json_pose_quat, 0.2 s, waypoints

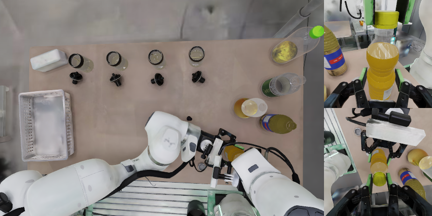R 284 -369 207, 1 1 -100, 99 -13 1, 31. L 283 -374 90, -40 -89 -22, -91 41 0, 61. Camera 449 -206 852, 1 14 -99, 0 -99 -14
{"right": {"position": [0.284, -0.369, 0.207], "rotation": [0.001, -0.753, -0.658, -0.005], "gripper": 0.031}, "left": {"position": [0.283, -0.374, 0.090], "rotation": [0.525, 0.425, -0.656, 0.337], "gripper": 0.061}}

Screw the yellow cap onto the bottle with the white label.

{"right": {"position": [0.284, -0.369, 0.199], "rotation": [-0.002, -0.752, -0.660, -0.001], "gripper": 0.000}, "left": {"rotation": [0.524, 0.426, -0.656, 0.338], "gripper": 0.022}}
